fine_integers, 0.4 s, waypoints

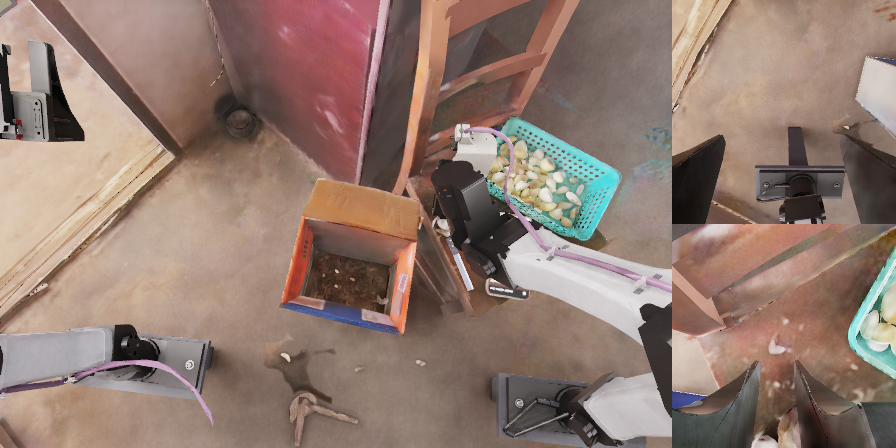R 359 -148 35, 80 3 -59, 5 -100 1, 25. L 280 407 308, 46 0 -89, 1 -100 1, 87. Camera 67 -1 735, 27 7 -96, 10 -99 -4
35919,-14841,3489,-27899,-712,-14089,2519,27975,40688,30846,30485,121,7420,8700

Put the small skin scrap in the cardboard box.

37367,-14462,1396,-27845,-645,-14090,2456,27985,40685,30873,30478,120,7441,8700
